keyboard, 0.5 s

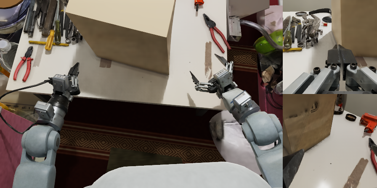R 212 784 369, -43 32 85, 82 -26 51, 101. L -226 799 368, 23 24 94, 97 -5 -22, 3. Camera 901, 0 95 31, 100 0 0

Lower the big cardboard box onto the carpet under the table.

R> a14 r35 w39 i3 q15 l12 L> a7 r16 w45 i2 e7 l2 x3
